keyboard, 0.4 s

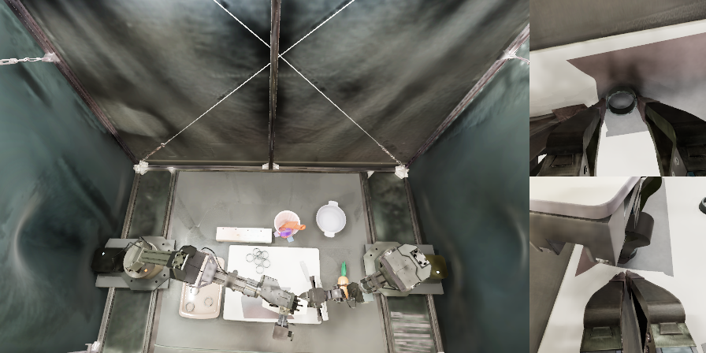R 118 1217 88, -87 48 -12, -13 0 99, 0. L 73 1214 83, -1 100 1, -99 -1 15, 30. Camera 1234, 0 89 45, 100 0 0

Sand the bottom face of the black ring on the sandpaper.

L> a40 w7 x16
